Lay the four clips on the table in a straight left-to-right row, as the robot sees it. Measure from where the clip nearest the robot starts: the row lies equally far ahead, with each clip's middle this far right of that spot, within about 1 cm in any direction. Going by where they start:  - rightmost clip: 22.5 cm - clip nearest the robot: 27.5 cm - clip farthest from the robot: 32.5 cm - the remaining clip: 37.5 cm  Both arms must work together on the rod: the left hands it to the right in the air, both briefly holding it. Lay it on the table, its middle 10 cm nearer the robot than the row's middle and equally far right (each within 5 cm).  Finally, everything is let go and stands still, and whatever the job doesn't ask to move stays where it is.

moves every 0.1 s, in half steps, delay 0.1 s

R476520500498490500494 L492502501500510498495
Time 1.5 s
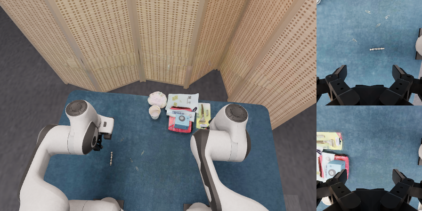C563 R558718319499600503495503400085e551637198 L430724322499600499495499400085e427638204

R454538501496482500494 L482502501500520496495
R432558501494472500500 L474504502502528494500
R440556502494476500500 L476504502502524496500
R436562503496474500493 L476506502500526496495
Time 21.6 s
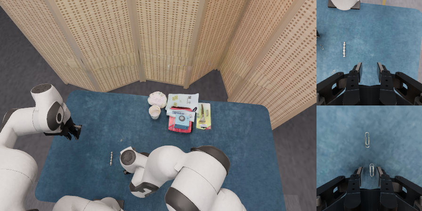C563 R465794296500600499587500550026e526640267 L392729324501596474400500497029e413632229

R498502502
R498502502
R498502502
R498502502
R498502502
R498502502
R498502502
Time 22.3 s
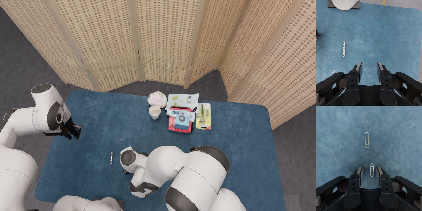C563 R465794296500600499587500549026e526640267 L392729324501596474400500497029e413632229

R498502502
R498502502
R498500502500498500473
R498498502500500500473
R498498504500500500477
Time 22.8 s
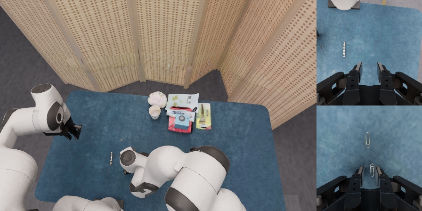C563 R465793297500600500587500550018e526640267 L392729324501596474400500497029e413632229

R502500502500500500487
R502500500500500500493
R502500500500500500493
R502500500500500500493
R502486498
R504470498
R514454497498502498493
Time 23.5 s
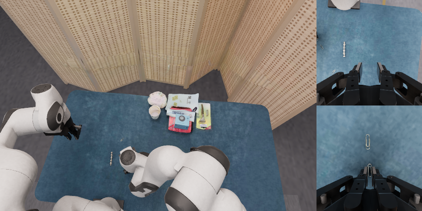C563 R464793297500600500587500550007e526640267 L392729324501596474400500497029e413632229

R526442498498504498493
R556442496498508496493
R582448494495510492493
R607462488493514490493
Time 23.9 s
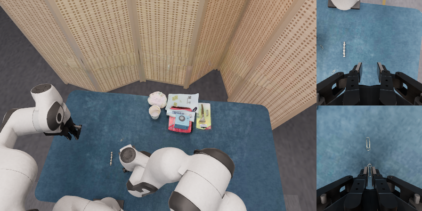C563 R464788298498600499589503546007e529638264 L392729324501596474400500497029e413632229

R621474485493516490493
R623480483493518492493
R627484481493518492493
R625484481491518493493
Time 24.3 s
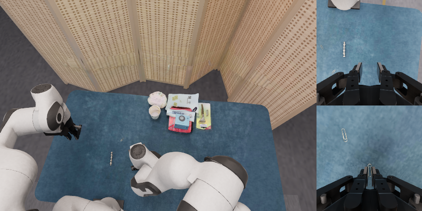C563 R478786298500600495593502536007e534634258 L392729324501596474400500497029e413632229

R621484481491518493493
R621484481491518493493
R621484483492518495493
R619486484492518495493
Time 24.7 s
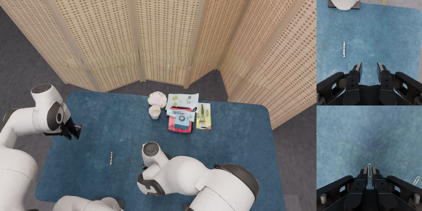C563 R492786297501600491597502526007e538632253 L392729324501596474400500497029e413632229

R619486482492518495493
R619486482492520495493
R615486480490520497493
R615486480490520499493
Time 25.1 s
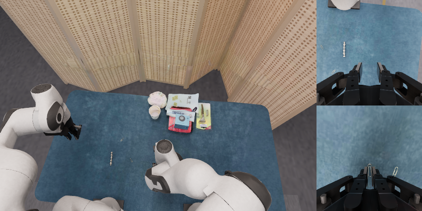C563 R507786297501599487599500515007e541631249 L392729324501596474400500497029e413632229

R615486478490520499493
R611488478490518499493
R581488478492512501493
R569492477492510501493
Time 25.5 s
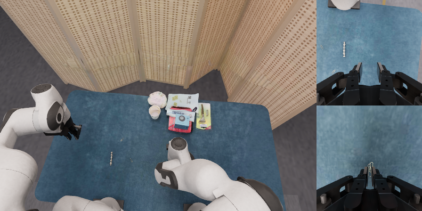C563 R522786297501599484600500503007e544630246 L392729324501596474400500497029e413632229

R559496478492508501493
R557500478492508501493
R547498479494506500493
R537506479494502500493
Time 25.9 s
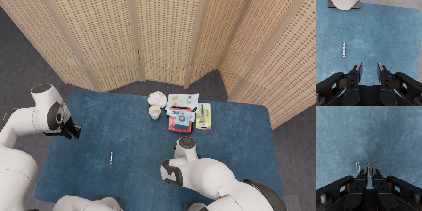C563 R530787297499598482600500497007e546630246 L392729324501596474400500497029e413632229

R527512480
R521516480
R519520483496498500493
R519520487
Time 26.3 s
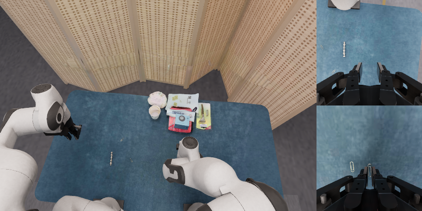C563 R532788296499598480600500495007e547630247 L392729324501596474400500497029e413632229

R517522487
R515522489
R511522489
R511516489
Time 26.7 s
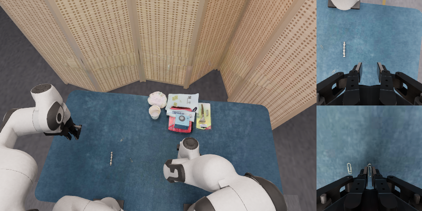C563 R533790295499598480600500495007e546630251 L392729324501596474400500497029e413632229

R509512491
R510506493
R510504493
R510502495
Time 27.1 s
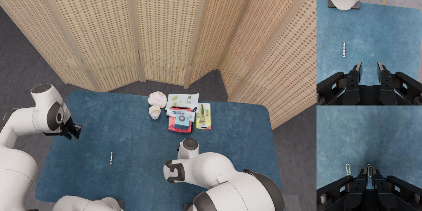C563 R533792295499598480600500495007e546631253 L392729324501596474400500497029e413632229

R510502495
R510502495
R510502495
R510502493
R508502493
R506502494
R504500494
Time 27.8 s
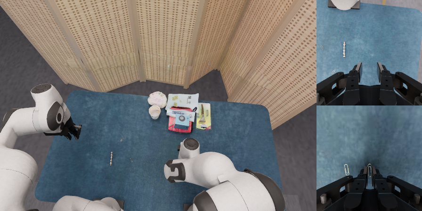C563 R534792295499598480600500495007e547631253 L392729324501596474400500497029e413632229

R502500494
R502500494
R502500494
R502500494
R502500494
R502500494
R502500494
R502500496
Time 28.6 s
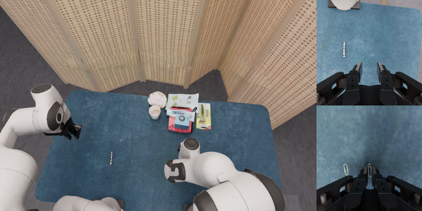C563 R534792295499598479600500496007e547631253 L392729324501596474400500497029e413632229

hold
hold
hold
hold
R498498500500500500520
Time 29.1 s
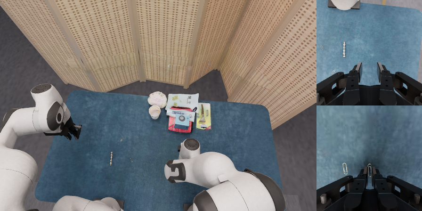C563 R534792294499598479600500496007e547631253 L392729324501596474400500497029e413632229

R498496500500500500520
R498486500500502500519
R500478500500502500509
R492464505
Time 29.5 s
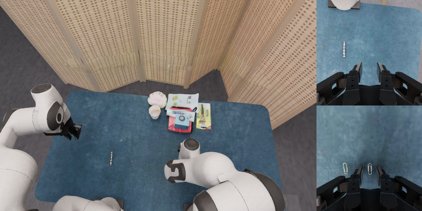C563 R534792294499598479600500496027e547631253 L392729324501596474400500497029e413632229

R482450507500504500500
R461450515502508500500
R438454526504512500500
R416466534504516500500
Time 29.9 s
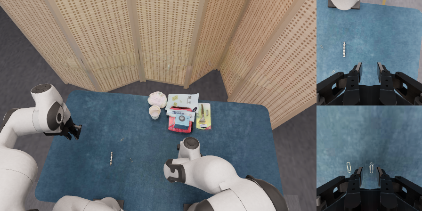C563 R533788296499598481600500496026e546630248 L392729324501596474400500497029e413632229

R402478537502518500500
R398488537500520500500
R397496539498522500500
R395502540498522500500
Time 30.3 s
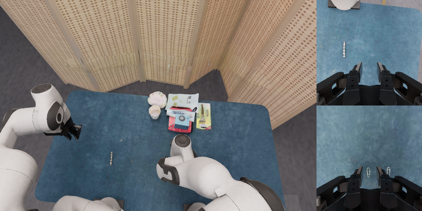C563 R521785302498599486599500490026e544630247 L392729324501596474400500497029e413632229

R397506541498522500500
R397508543498520500500
R397510545500520500500
R397510547500520498500
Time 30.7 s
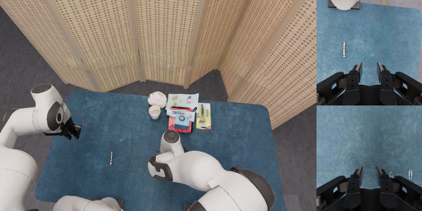C563 R508784308497599487598501481026e542631253 L392729324501596474400500497029e413632229

R397510547502520498500
R395510550502520498500
R397512547502520498500
R397512549502520498500
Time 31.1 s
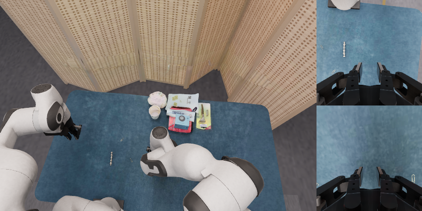C563 R495785314497599489596501473026e539634260 L392729324501596474400500497029e413632229

R399512549504520498500
R401512551504520498500
R404512553504520496500
R404512553502522496500
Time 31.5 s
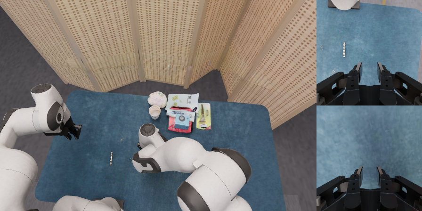C563 R481785320496600493594502466026e535637267 L392729324501596474400500497029e413632229

R406512553502520496500
R406512553502520494500
R408512553501520492500
R408512553501520492500
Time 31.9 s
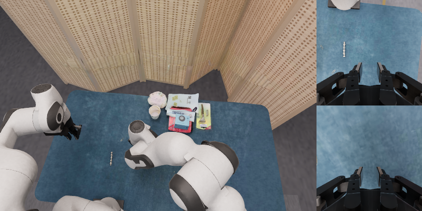C563 R467786327494600496591503458026e530642272 L392729324501596474400500497029e413632229

R408510553501520490500
R408510553501520490500
R410510553501520490500
R413512550501520490500
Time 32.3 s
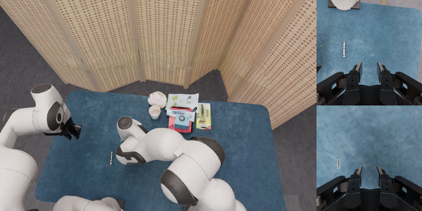C563 R454786333495600498587503451026e523647277 L392729324501596474400500497029e413632229

R423514548501518490500
R435514543501516492500
R454512533501512492500
R466516526501510492500
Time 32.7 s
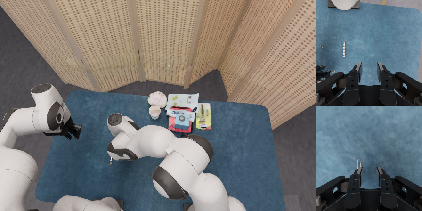C563 R444787338496600499584503446026e517653280 L392729324501596474400500497029e413632229

R473518522501508492500
R475520518501508492500
R481514513501506492500
R487514511501506492500
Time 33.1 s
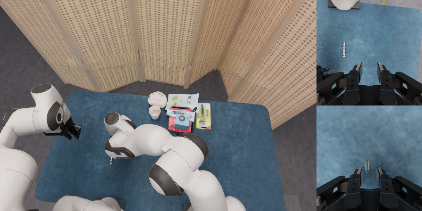C563 R440790341496600499583503444026e515656282 L392729324501596474400500497029e413632229

R493514509501504492500
R495512508501504492500
R496512506501504492500
R496510506501504492500
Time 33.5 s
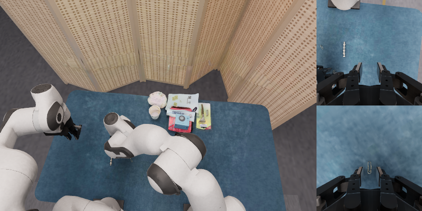C563 R439792341497600499582502443026e513658283 L392729324501596474400500497029e413632229

R496508506501504492500
R494508506502504494500
R494506506502504494500
R494506506502504494500
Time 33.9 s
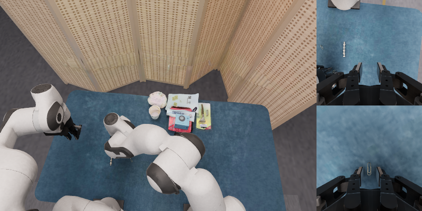C563 R439793341497600499582502443026e513659284 L392729324501596474400500497029e413632229

R494504506504504494500
R494504506504504494500
R494504506502504494500
R494504506502504494500
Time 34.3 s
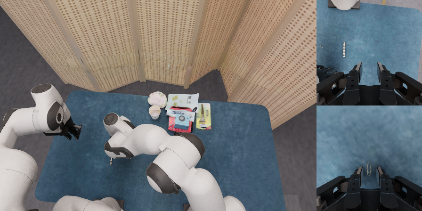C563 R439794341498600499582501443026e513659284 L392729324501596474400500497029e413632229

R494504506502504494500
R494504506502504494500
R494504506502504494500
R494504506502504494500
R494504506502504496500
R494504506
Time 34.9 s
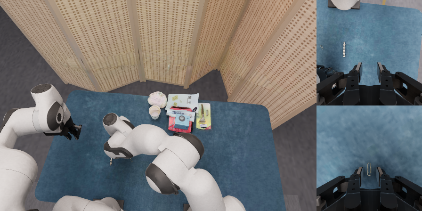C563 R439794341499600499582500442026e512659284 L392729324501596474400500497029e413632229

R496502506
R498502504
R498502504
R500502504
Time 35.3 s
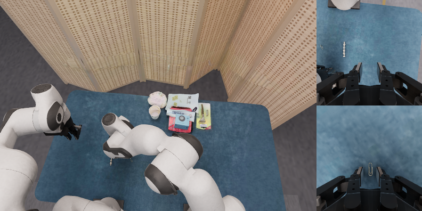C563 R439794341500600500581500442026e511660284 L392729324501596474400500497029e413632229

R500502504
R500502504
R500502504
R500502504
R500502504
R500502504
R500502504
R500500502500500500473
R500498502500500500473
R500500502500500500477
R502500498500498500487
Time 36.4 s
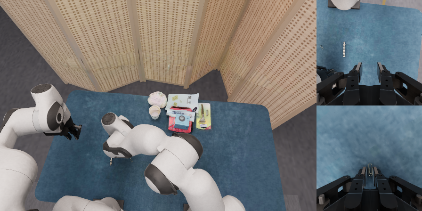C563 R438793342500600500581500441010e511660284 L392729324501596474400500497029e413632229

R502496494500498500493
R501494490500498500493
R501494490500500500493
R501494490
R501494490
R501494490
R501494490
R501494490
R501494490
R501494490
R501494490
R501480490
R501464490
R511450487500498500493
R521438480498496500493
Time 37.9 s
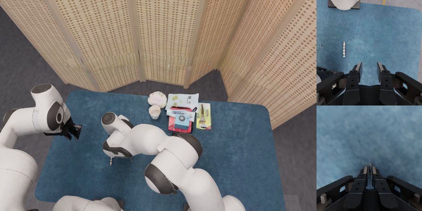C563 R438793343500600500581500442007e511660284 L392729324501596474400500497029e413632229

R548436467496494500493
R571440453494490500493
R596452439492486503493
R609464428490484503493
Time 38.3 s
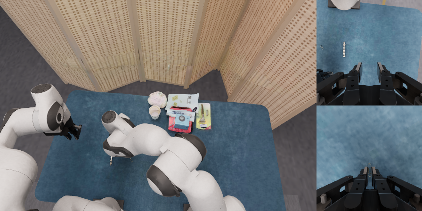C563 R441788343500600501582501443007e514656282 L392729324501596474400500497029e413632229

R613470424490482507493
R586474436492486507493
R584474434495486508493
R584474434495486508493
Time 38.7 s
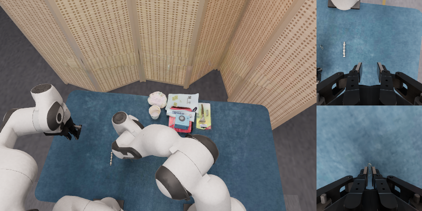C563 R455787338501600497586498448007e521650279 L392729324501596474400500497029e413632229

R593476429495484508493
R576476440496488506493
R582476440496488506493
R584476438497486508493
